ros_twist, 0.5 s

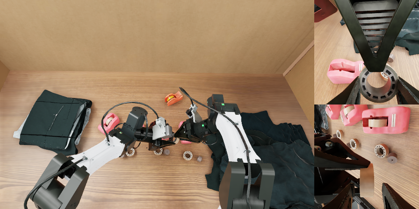R 341 -149 150, -2 70 -71, 0 -71 -70, 36. L 338 -119 133, 2 -91 -41, -100 -2 1, 41. Camera 68 -48 889, 49 -1 -87, 0 -100 2

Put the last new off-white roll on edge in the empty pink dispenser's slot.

right_twist: {linear: {x: -0.001, y: 0.002, z: -0.004}, angular: {x: 0.00, y: 0.00, z: 0.00}}
right_gripper: {position: 0.036}
left_twist: {linear: {x: 0.000, y: 0.000, z: 0.000}, angular: {x: 0.00, y: 0.00, z: 0.00}}
left_gripper: {position: 0.036}
